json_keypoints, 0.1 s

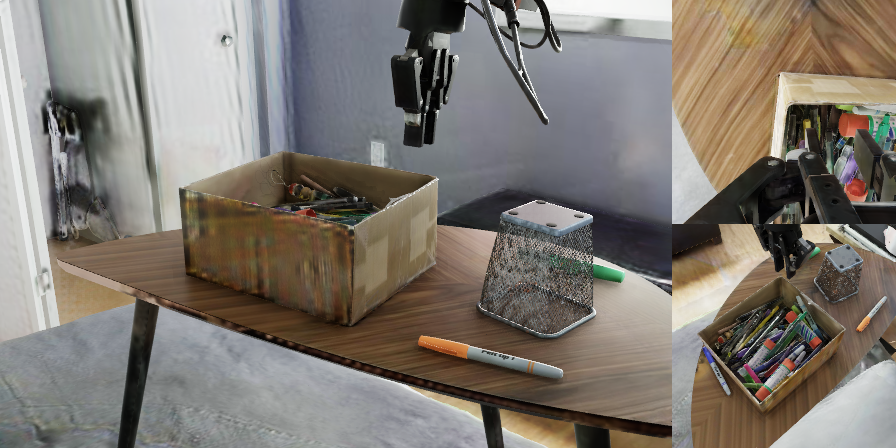R 600 -3 164, 1 11 -99, -10 99 11, 29. Camera 179 780 381, 53 -78 -35, -83 -56 0
{"arm": {"points": [598.2, -16.6, 283.1, 602.1, -27.6, 161.2, 597.0, 20.7, 166.5]}}

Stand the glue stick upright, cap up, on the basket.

{"arm": {"points": [631.3, 4.7, 284.7, 632.2, 1.0, 162.3, 626.0, 49.4, 170.7]}}
